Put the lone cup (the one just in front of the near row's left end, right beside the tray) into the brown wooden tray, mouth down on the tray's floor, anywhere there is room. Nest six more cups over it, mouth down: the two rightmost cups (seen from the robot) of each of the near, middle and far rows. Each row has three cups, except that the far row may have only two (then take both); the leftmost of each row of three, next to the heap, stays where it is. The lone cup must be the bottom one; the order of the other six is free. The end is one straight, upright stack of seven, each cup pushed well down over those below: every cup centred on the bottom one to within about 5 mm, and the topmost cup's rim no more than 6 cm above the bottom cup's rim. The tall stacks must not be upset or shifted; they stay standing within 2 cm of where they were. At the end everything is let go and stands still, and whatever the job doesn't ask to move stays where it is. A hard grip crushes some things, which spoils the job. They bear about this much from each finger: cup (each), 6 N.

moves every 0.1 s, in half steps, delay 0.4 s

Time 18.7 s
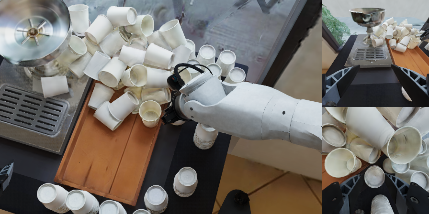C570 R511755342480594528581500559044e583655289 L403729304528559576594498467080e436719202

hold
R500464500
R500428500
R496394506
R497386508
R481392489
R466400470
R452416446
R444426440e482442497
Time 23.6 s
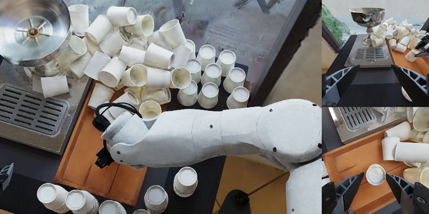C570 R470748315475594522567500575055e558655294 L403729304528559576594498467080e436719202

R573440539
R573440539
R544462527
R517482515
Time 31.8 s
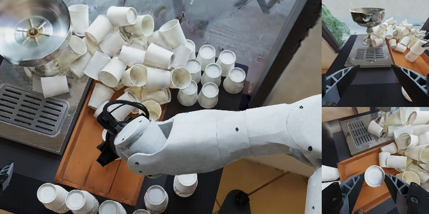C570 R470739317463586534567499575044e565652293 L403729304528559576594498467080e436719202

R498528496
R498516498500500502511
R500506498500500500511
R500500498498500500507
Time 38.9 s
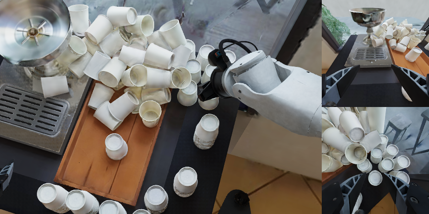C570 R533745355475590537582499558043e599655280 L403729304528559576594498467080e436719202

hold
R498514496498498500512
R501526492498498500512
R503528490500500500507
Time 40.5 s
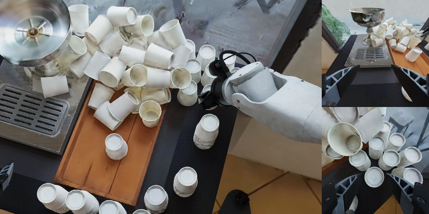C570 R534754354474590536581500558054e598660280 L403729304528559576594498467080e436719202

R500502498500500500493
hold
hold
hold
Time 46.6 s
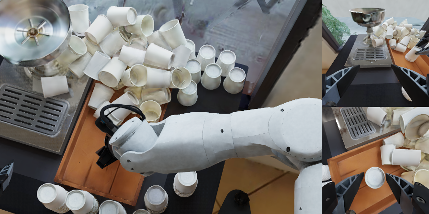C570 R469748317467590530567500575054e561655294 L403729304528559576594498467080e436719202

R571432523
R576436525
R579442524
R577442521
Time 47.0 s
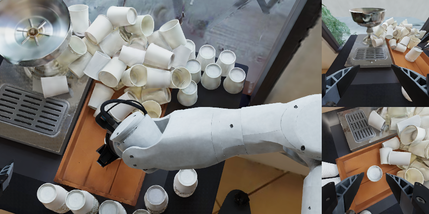C570 R474736316467590528566500575054e567649293 L403729304528559576594498467080e436719202

R547462515
R517482511
R502496502
hold
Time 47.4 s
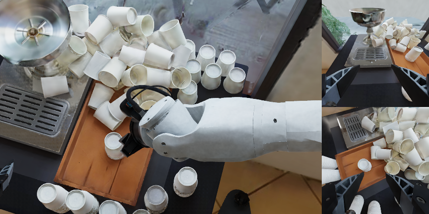C570 R489726319468590528566500575054e579643289 L403729304528559576594498467080e436719202

hold
hold
R512502527500508504500e512508497
R556520590503528514500e543532485
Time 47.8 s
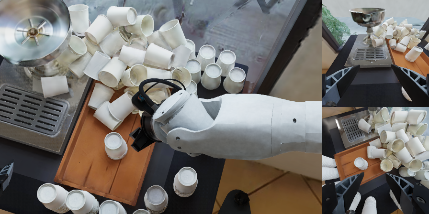C570 R491723321467590529566500575054e586642287 L403729304528559576594498467080e436719202

R633552660509550519500e578560467
R724590684511564515500e600576445
R667572608504542506500e567550461
R693582576502540500500e561544452
R718582571508538497500e562544444
R717582551505536492500e556536448
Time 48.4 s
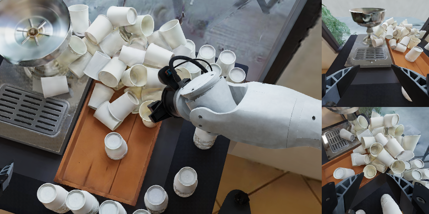C570 R512730348467583545584504555054e595649282 L403729304528559576594498467080e436719202

R602544509498516496500e526516474
R524512498
hold
hold
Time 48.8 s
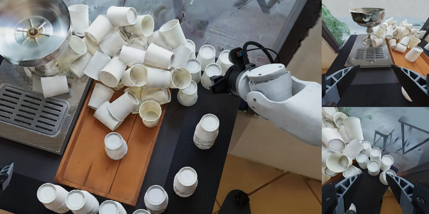C570 R551745362481582555594500533054e606657274 L403729304528559576594498467080e436719202

hold
hold
R499516508
R497528514
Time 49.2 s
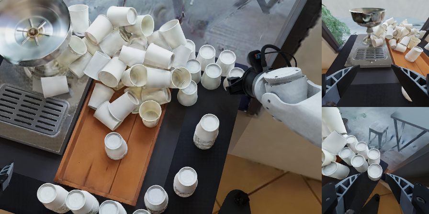C570 R554746361482582554595500532054e608659272 L403729304528559576594498467080e436719202

R493526512
R491524507
R493520508
R496518506
R496516506
R498510504
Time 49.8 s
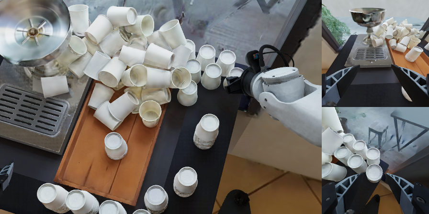C570 R553750364482582555595500531054e606660274 L403729304528559576594498467080e436719202

R496510504
R496510506
R496512504
R498512504
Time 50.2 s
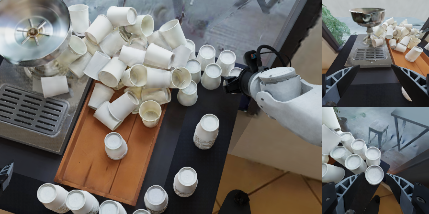C570 R553753365482582554595500531054e604662275 L403729304528559576594498467080e436719202

R498510504
R498506502500500500488
R498502500500500500488
R498502500500500500493
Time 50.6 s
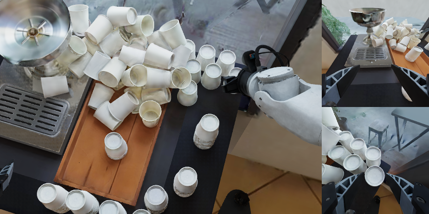C570 R552754366482582554595500531054e603662276 L403729304528559576594498467080e436719202

hold
hold
hold
hold
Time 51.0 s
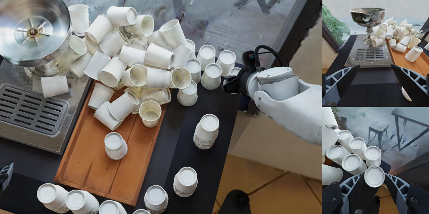C570 R552755366482582554595500531044e603663276 L403729304528559576594498467080e436719202

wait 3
R500466500
R500432500
R500396506
R503386508
R484390499
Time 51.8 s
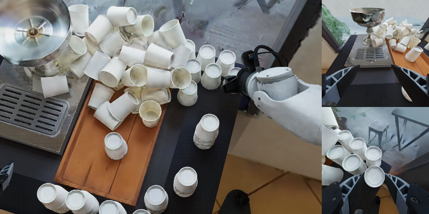C570 R552754365483583553595500531044e604661276 L403729304528559576594498467080e436719202

R465398488
R440414472
R432426465
R425434459
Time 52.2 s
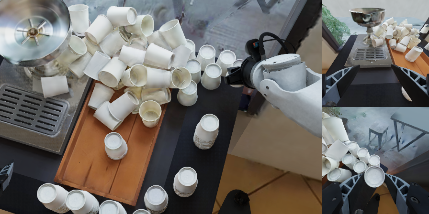C570 R551735365483583553595500530044e607655273 L403729304528559576594498467080e436719202

R421432458
R419432460
R421432460
R449456478
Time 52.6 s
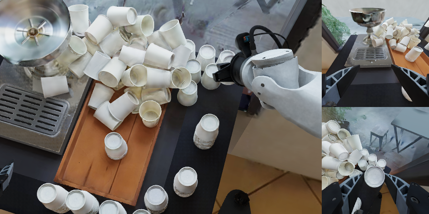C570 R539722357483583554595500530044e607650273 L403729304528559576594498467080e436719202

R478480494
R498494502
R498494502
R498494502
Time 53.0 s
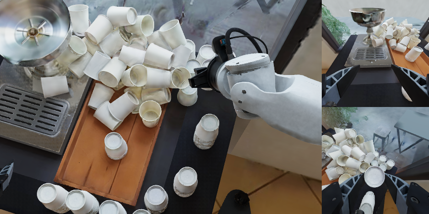C570 R526711350482582554595500531044e604647276 L403729304528559576594498467080e436719202

R498494502
hold
hold
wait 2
R482504495500496500500e494500506
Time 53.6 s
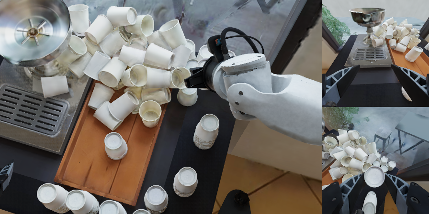C570 R526710350482582554595500531044e603646276 L403729304528559576594498467080e436719202

R437518480500486500500e472500522
R379536457500472500500e441500544
R333554426500458498500e414500556
R311562399500450498500e394502559
R312564377498448498500e386504552
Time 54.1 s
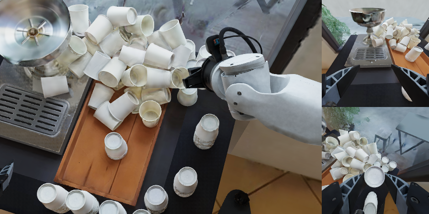C570 R521711350480582554594500534044e599646279 L403729304528559576594498467080e436719202

R335560370498452498500e389506542
R372548385498460500500e408506528
R421532420498474500500e441504514
R468516464498488500500e474502506
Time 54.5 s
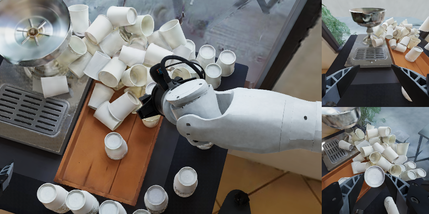C570 R487721333465581547580499560044e584646288 L403729304528559576594498467080e436719202

R493506487
R500504498
hold
hold
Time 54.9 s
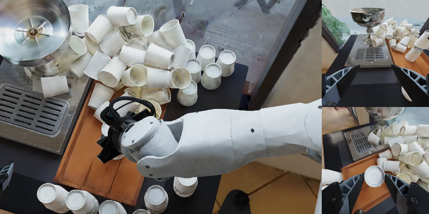C570 R470727317457582539567500574044e570647292 L403729304528559576594498467080e436719202

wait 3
R500524500
R500548500
R500562496
R500562496
R500554496
R500544498
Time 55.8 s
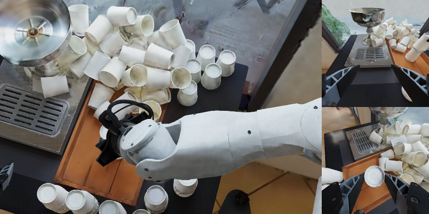C570 R470732317457582539566500575044e569649293 L403729304528559576594498467080e436719202

R498532498
R500526500
R500514500500500500511
R500506500500500500511
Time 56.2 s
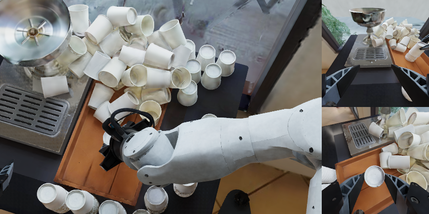C570 R470742317457582538566500575044e567654293 L403729304528559576594498467080e436719202

R500500500500500500507
hold
hold
hold
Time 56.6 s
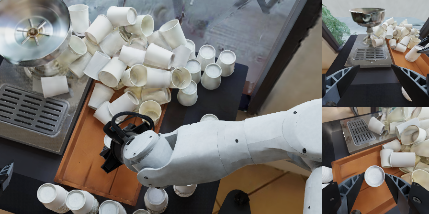C570 R470746317457582538566500575054e566656293 L403729304528559576594498467080e436719202

R502466502
R502432502
R517408521
R536408537
R547410547
R549412548
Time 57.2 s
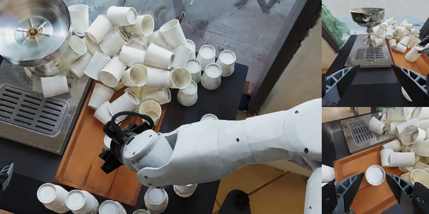C570 R470740316457582537566501575054e568653293 L403729304528559576594498467080e436719202

R532444532
R513476517
R502496500
hold
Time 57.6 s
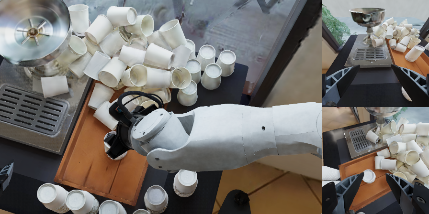C570 R477724322457583537566500575054e575644291 L403729304528559576594498467080e436719202

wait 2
R524506530500510500500e512508497
R593524603496534500500e543526489
R690552676492562497500e576546473
R771578691490578495500e593554460
R687558607492550497500e560536472
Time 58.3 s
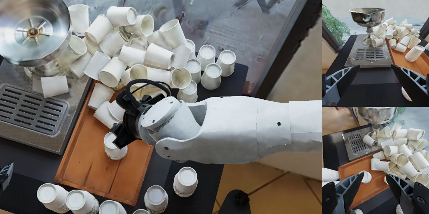C570 R480721325458582539567500574054e582643288 L403729304528559576594498467080e436719202

R680558567492542495500e550530471
R649546549494534496500e538524477
R610532534496524494500e525516484
R528512504
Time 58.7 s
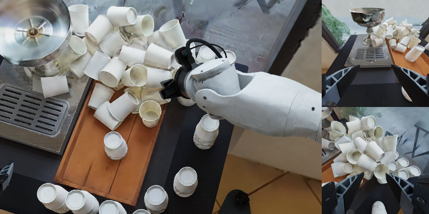C570 R519732356478585548591501541054e593650284 L403729304528559576594498467080e436719202

hold
hold
hold
R497522510
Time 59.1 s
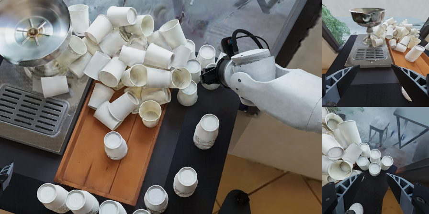C570 R538738362486587548596500527054e598653281 L403729304528559576594498467080e436719202

R495542518
R491554515
R491552513
R493544512
R496526506
R496522504
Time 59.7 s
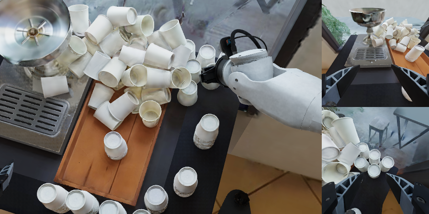C570 R537743365487586549596500527054e595656282 L403729304528559576594498467080e436719202

R495520508
R496522506
R496518504
R496514502
